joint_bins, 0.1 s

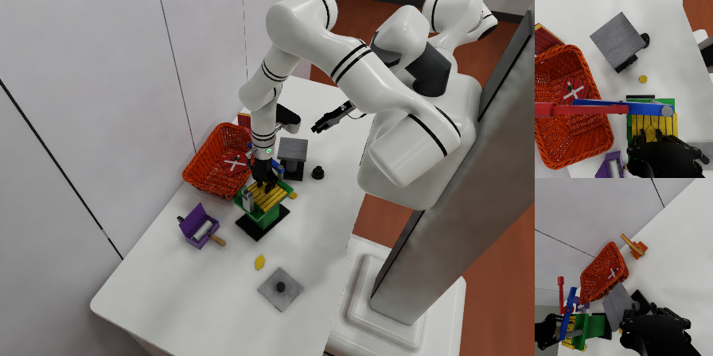R joints -25 69 -134 -128 -3 18 95, 246 -191 141, 64 38 -66, -25 -72 -65, 34. L joints -122 -88 41 -86 -3 -28 92, 310 105 148, 0 0 -100, -93 35 0, 25. Camera 59 662 912, 25 -59 -77, -92 -39 0

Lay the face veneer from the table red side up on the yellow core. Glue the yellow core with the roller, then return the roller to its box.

90 138 133 134 120 100 125 140 128 128 128 130 128 126 128 99
